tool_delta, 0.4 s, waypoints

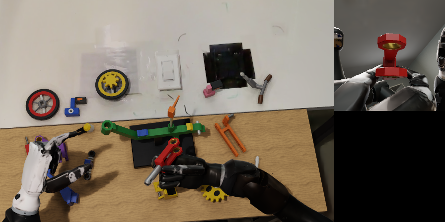R -17 851 198, -58 -77 -26, -79 47 39, 16, tips 15 90 168, 13 126 187, 6 91 124, -8 97 116, -31 110 118. L -180 836 228, 90 7 43, -28 -65 70, 65, tips -14 82 165, -13 163 170, -3 110 116, 11 112 111, 35 114 109. Camera 1118, 0 94 35, 100 0 0

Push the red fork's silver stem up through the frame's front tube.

R507496499503520515484t500500500i500499500 L472470545506480484493t500502500i500498500
